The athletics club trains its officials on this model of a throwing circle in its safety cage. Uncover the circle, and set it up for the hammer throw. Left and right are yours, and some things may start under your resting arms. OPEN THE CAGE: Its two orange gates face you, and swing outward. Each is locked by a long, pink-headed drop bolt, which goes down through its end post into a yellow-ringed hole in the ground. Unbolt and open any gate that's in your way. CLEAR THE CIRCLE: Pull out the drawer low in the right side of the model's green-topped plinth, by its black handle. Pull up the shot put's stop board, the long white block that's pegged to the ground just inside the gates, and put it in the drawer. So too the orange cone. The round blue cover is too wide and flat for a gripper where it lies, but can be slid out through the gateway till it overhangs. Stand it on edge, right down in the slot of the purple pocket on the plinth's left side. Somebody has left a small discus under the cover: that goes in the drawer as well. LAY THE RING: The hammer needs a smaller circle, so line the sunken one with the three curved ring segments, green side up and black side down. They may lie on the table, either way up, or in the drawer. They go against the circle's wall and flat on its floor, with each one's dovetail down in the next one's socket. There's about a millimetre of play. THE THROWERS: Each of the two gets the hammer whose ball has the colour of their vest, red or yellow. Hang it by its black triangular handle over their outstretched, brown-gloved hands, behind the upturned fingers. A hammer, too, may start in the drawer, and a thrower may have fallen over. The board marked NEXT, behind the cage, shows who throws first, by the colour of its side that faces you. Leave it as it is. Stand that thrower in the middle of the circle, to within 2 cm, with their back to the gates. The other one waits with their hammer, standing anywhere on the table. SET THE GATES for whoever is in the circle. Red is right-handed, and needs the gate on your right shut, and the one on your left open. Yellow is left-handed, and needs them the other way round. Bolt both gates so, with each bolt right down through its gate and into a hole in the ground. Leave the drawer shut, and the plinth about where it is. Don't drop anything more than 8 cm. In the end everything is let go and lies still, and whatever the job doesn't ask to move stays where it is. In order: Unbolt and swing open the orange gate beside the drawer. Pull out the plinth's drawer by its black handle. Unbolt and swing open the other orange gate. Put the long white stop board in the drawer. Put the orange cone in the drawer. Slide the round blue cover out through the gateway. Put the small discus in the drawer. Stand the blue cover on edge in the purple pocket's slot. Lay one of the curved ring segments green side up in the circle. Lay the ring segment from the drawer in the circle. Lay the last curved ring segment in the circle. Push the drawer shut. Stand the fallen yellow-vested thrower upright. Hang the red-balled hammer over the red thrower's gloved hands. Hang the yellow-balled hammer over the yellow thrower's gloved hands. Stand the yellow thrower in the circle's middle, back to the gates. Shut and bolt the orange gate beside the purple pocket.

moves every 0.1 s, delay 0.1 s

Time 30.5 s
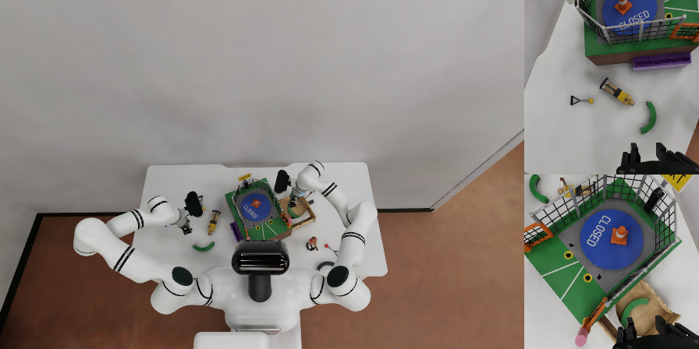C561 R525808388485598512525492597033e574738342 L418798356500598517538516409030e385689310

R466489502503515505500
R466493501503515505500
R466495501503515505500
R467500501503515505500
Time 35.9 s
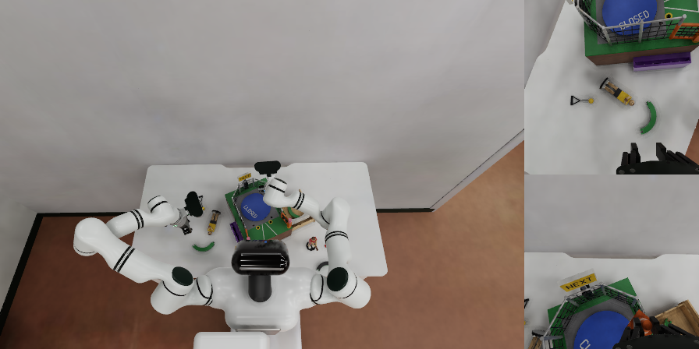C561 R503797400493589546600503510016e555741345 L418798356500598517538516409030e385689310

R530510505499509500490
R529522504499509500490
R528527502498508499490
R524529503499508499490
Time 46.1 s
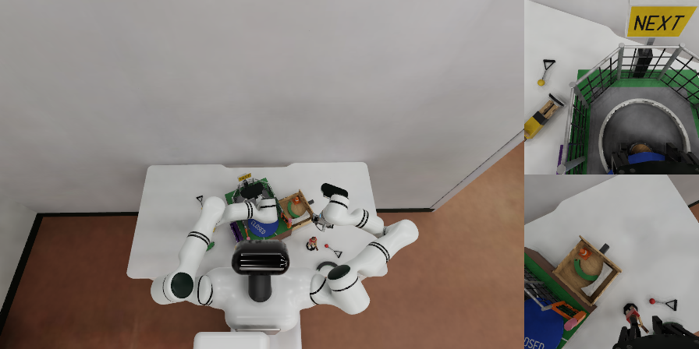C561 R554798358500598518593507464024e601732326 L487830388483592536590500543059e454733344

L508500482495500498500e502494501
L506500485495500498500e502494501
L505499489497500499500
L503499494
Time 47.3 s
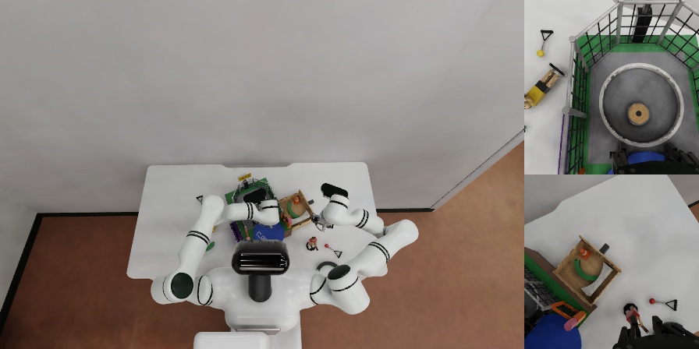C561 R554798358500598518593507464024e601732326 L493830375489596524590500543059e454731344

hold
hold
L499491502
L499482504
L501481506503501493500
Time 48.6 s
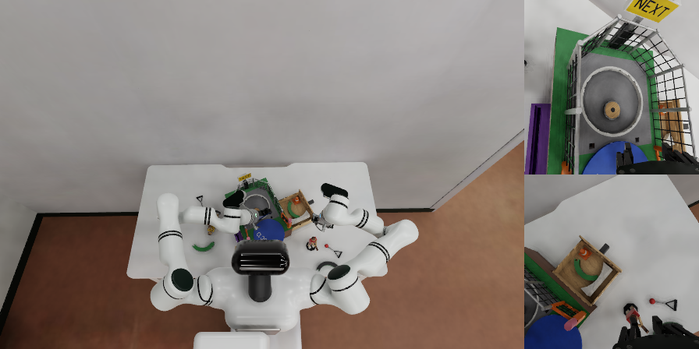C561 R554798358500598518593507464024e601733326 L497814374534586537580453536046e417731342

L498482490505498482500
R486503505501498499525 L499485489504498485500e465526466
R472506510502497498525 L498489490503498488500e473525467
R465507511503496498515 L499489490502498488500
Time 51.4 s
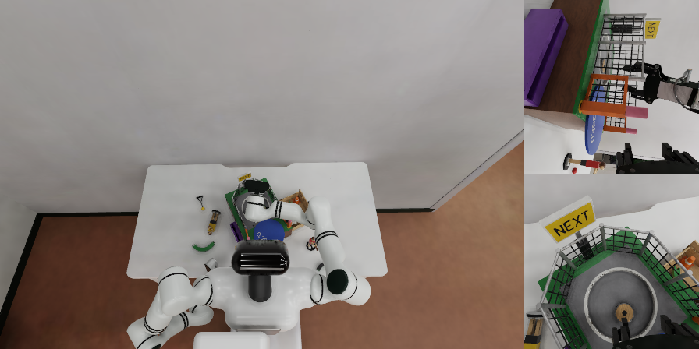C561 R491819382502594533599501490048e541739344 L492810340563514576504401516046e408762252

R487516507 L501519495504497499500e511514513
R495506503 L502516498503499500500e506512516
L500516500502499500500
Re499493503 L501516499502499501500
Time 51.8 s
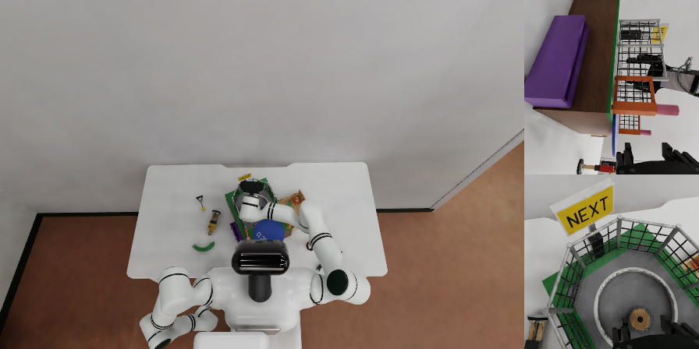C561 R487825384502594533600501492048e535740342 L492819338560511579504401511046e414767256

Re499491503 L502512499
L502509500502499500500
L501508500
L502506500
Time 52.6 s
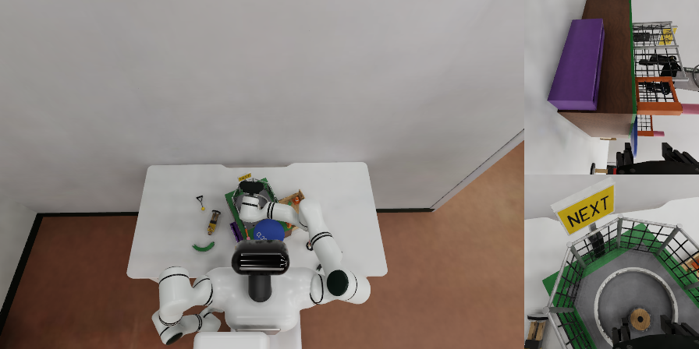C561 R487825384502594533600500492048e535738343 L491827337558510581505400508046e421772261

Re499492503
hold
hold
R501501499
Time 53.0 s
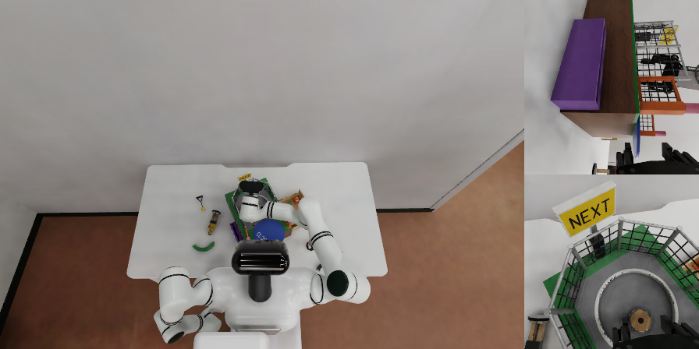C561 R487825385502594534600500492048e535737344 L491828337558510581505400508046e422773261

hold
hold
hold
hold
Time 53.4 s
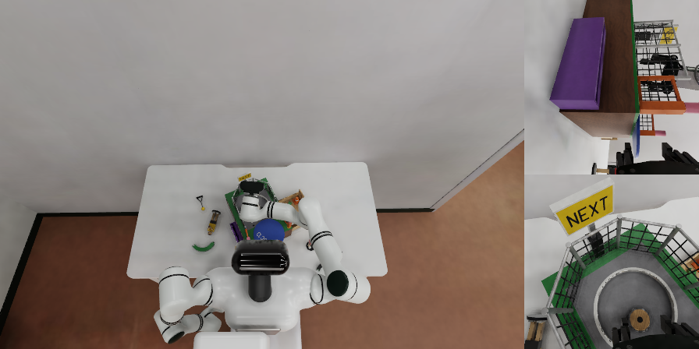C561 R487825384502594533600500492048e535737344 L492828337558509581505400508046e422773261

hold
R500507502
R500514505
R501518505
R503519505
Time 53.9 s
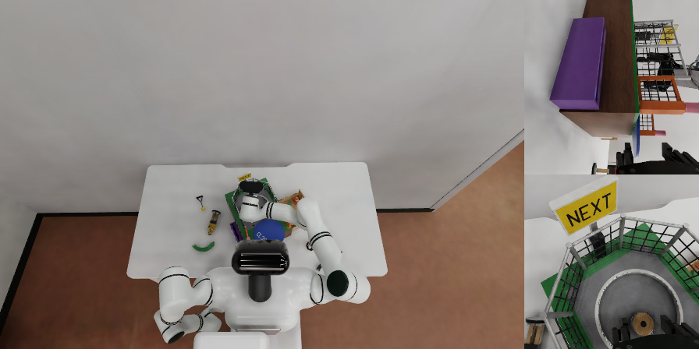C561 R487828386502594534600501492048e534738343 L492828337558509581505400508046e422773261

R503512502500501500476
R502505500500501500476
R501502499500500500485
R501502498500500500490
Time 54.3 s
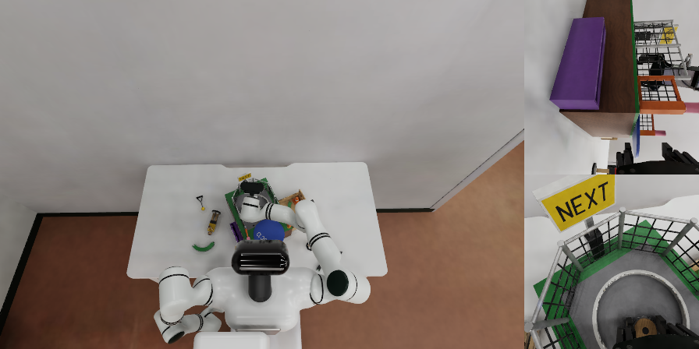C561 R487831387502594534600501492035e533739342 L492828337558509581505400508046e422773261

R501502498499500500490
R502502499499500499490
R502487499
R502472499
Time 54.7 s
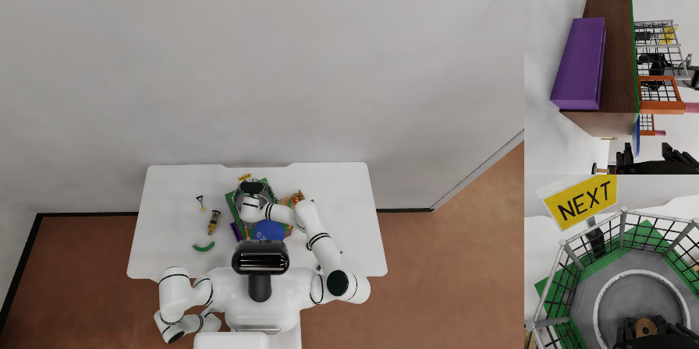C561 R487831387502594534600501492035e533739342 L492828337558509581505400508046e422773261

R499478502
R499493501
hold
hold
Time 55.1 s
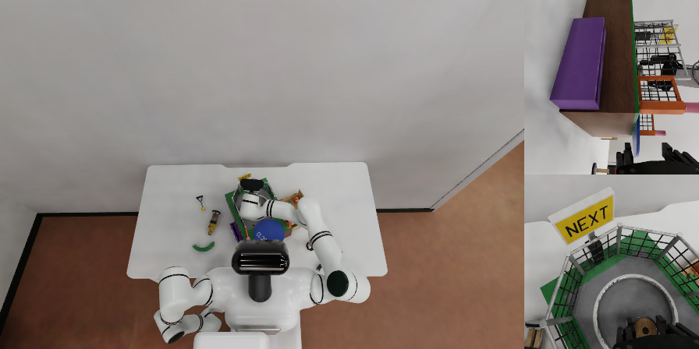C561 R488825387503594534600500492035e534736344 L492828337558509581505400508046e422773261

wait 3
R511480503500503501490
R522461506500506501490
R534458512500508500490
R536462511499507500490
R536474512499506500490
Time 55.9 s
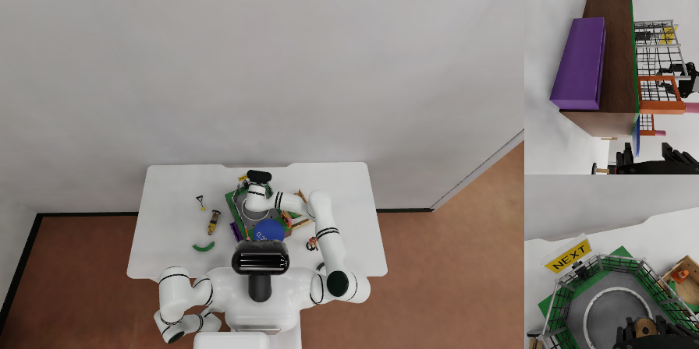C561 R496810390505594534599501484035e543729348 L492828337558509581505400508046e422773261

R535485511499505500490
R534491509499504499490
R533502510500504499490
R533513509500504500490
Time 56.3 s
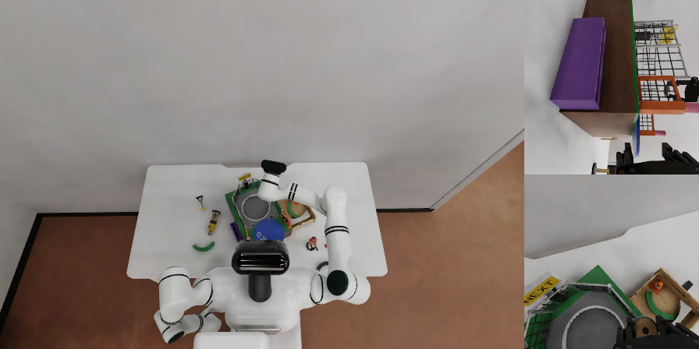C561 R510803395507594533598500478035e553725349 L492828337558509581505400508046e422773261

R534518508e524516496
R530523506500502499490e520519494
R525528504500503500490
R523531503499503500490
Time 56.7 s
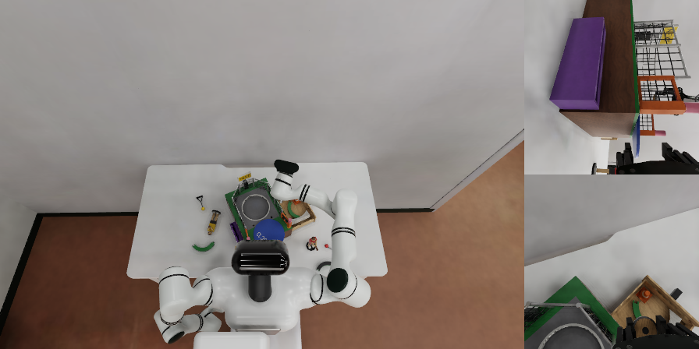C561 R522810398509594533597500475035e562730348 L492828337558509581505400508046e422773261

R522533502
R520534501500502500490
R519535499500502500490
R512522499
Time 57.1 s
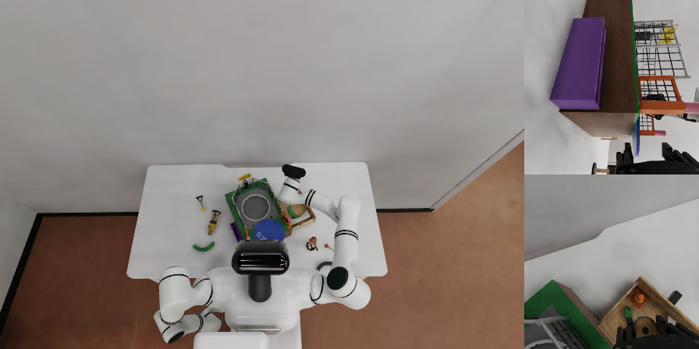C561 R529823400509594533596501472035e566737345 L492828337558509581505400508046e422773261

R510522498499502499490
R512530499
R517537497499502500490
R511523498e502516492
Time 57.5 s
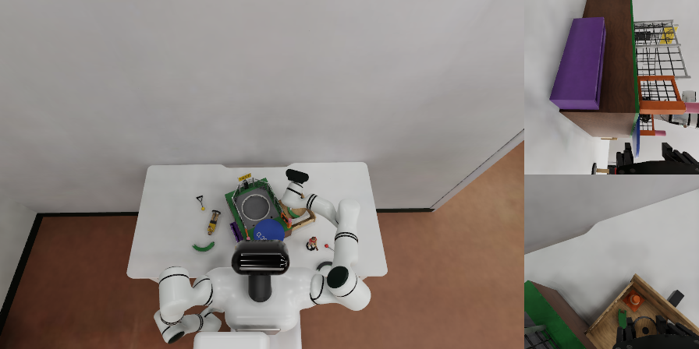C561 R533831400510594533595500470035e567741343 L492828337558509581505400508046e422773261

R509521497500502500490e499516492
R508525498
R510526496499502500490
R508521497
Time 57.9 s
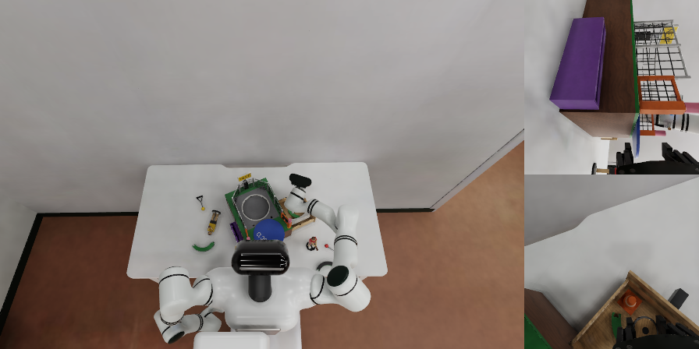C561 R537842400510594533595501468035e567748340 L492828337558509581505400508046e422773261

R507516498
R505514498
R503512498
R502511497
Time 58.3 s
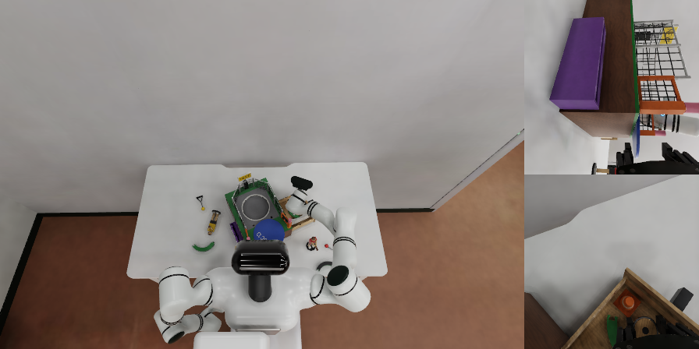C561 R538848400510594533594501467035e566750339 L492828337558509581505400508046e422773261

R503510498
R503510498
R503510497
R503509497
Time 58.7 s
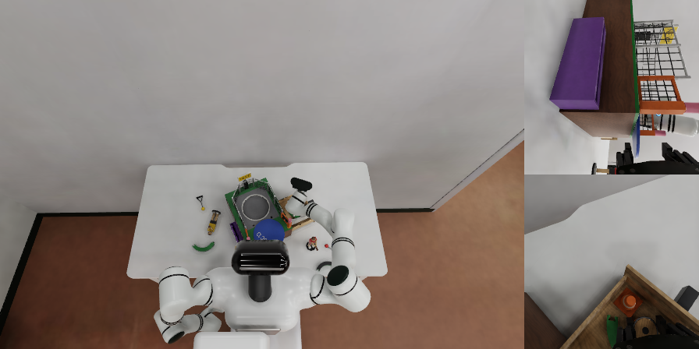C561 R538850400510594533594501467035e564751338 L492828337558509581505400508046e422773261

R503507498
R503504498500501499514
R502503498500501499508
R502502498
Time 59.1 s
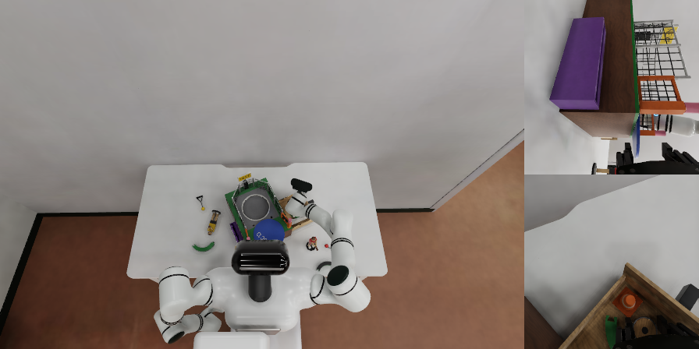C561 R539852399511594533594501466040e563752338 L492828337558509581505400508046e422773261

R502502499
R502501499
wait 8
L505499508
L511499516
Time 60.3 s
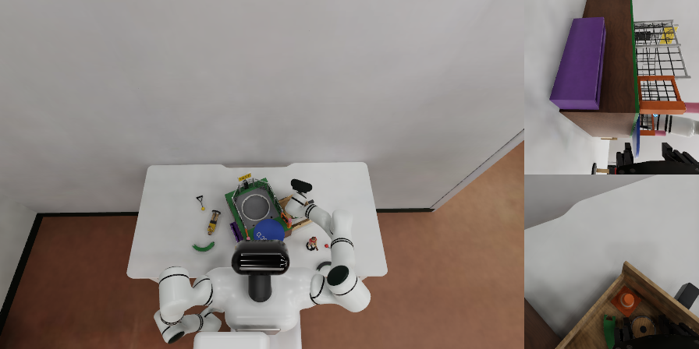C561 R539853399511594533594500466043e563752338 L492828337558509581505400508046e422773261

L514497518
L512498515
L509499513
L505500507e502503509
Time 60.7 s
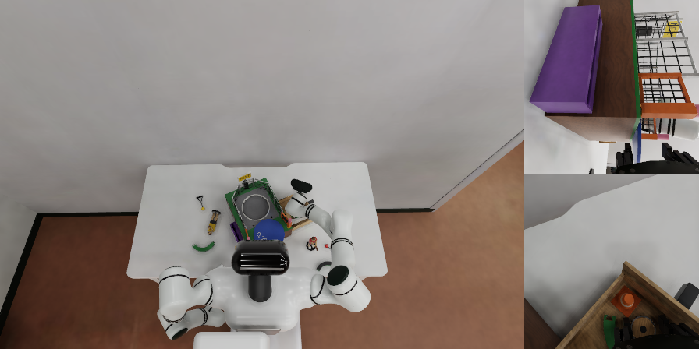C561 R539853399511594533594500466043e563752338 L496828343558509581505400508046e424774264

L502499502501499500460
L500500500501500500460
L500500500500500500469
L500500500500500500488
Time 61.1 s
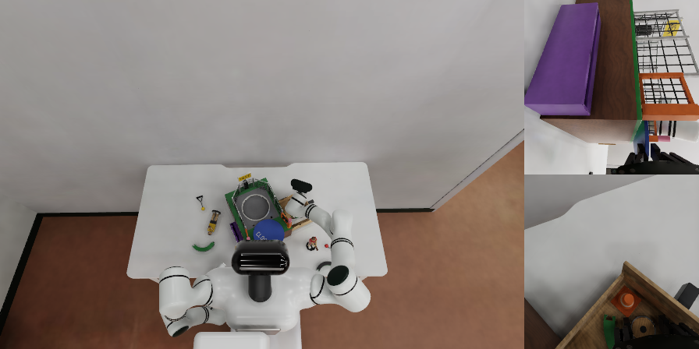C561 R539853399511594533594500466043e563752338 L497828345558509581505400507009e424775266

hold
hold
hold
L500489500
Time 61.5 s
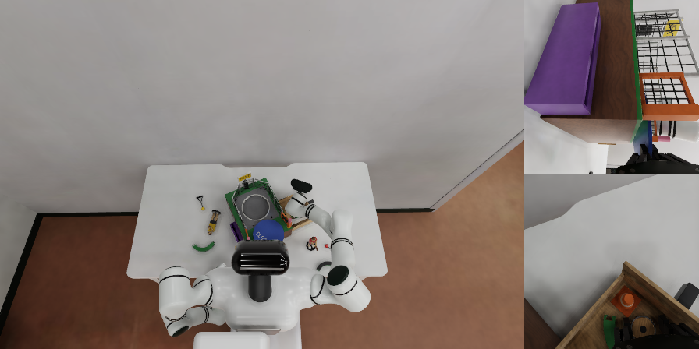C561 R539853399511594533594500466043e563752338 L497828345558509581505400507005e424775266

L500479500
L499486500
L498498499
L499502499
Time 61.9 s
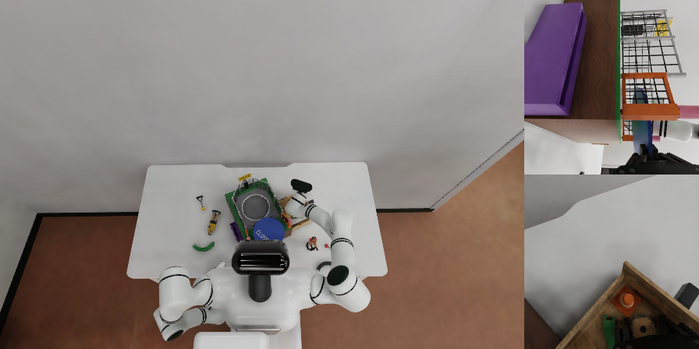C561 R539853399511594533594500466043e563752338 L498822345558509581505400507005e421773263

hold
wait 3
R501485497499496500500 L496478502501501503496
R503470493499492500500 L493455504502502507496
R505473492499489500500 L485454505501501508496
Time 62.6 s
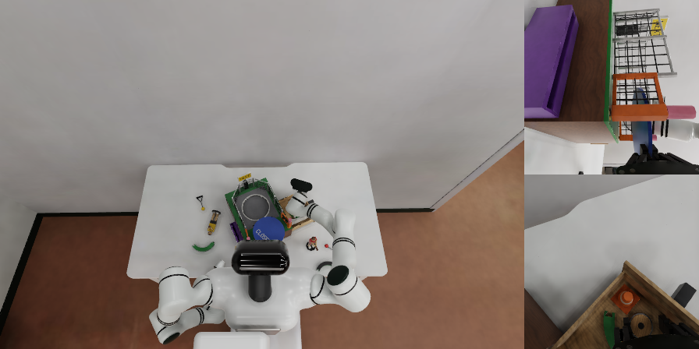C561 R539849398510594532595500470043e567751338 L497816345559510580509401506005e417770260

R505483490498488499500 L482467503500501508496
R505486489498489499500 L481472504500501507496
R503492493499493500500 L489483503500501504496
R504493493499493500485 L485486503499501505496
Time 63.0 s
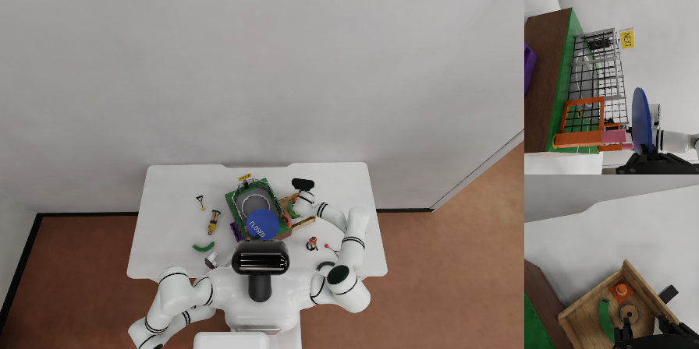C561 R541841394506595532599499486043e577746338 L491802348559515580519402504005e408761251

R504490489499489500485 L477483505499501507496
R505487488499488499491 L472476508500501508496
R504493493499493499500 L484488503500501505496
R503493493499493500500e511499494 L481492504499500505496
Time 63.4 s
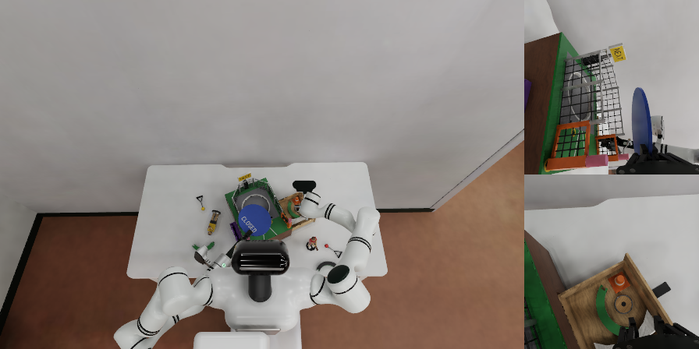C561 R543837391503595531600498499028e582743336 L483795350558520579527404505005e402755249

R505491488499489500500e516497491 L472492506498500507496
R506489487499489500500 L467487509499501508496e475475505
R503493493499493500500 L481494504499501505496e482484506
R503493494499493500500 L480497504499501505496
